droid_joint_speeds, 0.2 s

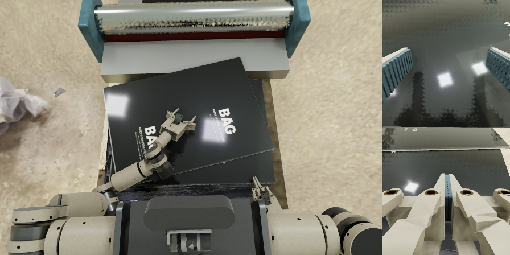R joints 21 -123 64 114 -67 4 -160, 207 -259 89, 85 15 -50, 18 -98 0, 0. L joints -100 -110 156 -85 34 64 -43, 518 20 85, 73 -38 -57, -47 -88 0, 76. Camera 15 -14 1183, 37 1 -93, -2 -100 -2

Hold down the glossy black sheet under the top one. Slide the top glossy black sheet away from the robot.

[0.06, 0.03, -0.02, 0.00, 0.00, -0.08, 0.03, 1.00, 0.08, -0.07, -0.09, 0.01, 0.07, -0.05, 0.12, 0.00]
